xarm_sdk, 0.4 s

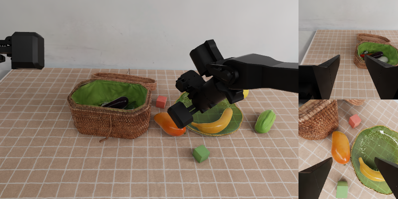R 408 -109 117, 46 19 -87, 57 -81 13, 86. L 358 307 312, 78 2 -63, 1 -100 -1, 50. Camera -4 34 511, 76 -3 -65, -2 -100 3
right.set_servo_cartesian([407.9, -108.9, 116.7, 171.5, -28.9, 39.0])
right.set_gripper_position(850)
left.set_servo_cartesian([357.8, 307.4, 312.3, -179.1, -51.2, 0.1])
left.set_gripper_position(497)

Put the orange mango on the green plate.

right.set_servo_cartesian([406.2, -75.7, 96.6, 160.9, -33.6, 66.7])
right.set_gripper_position(849)
left.set_servo_cartesian([357.8, 307.5, 312.0, -179.1, -51.2, 0.2])
left.set_gripper_position(500)
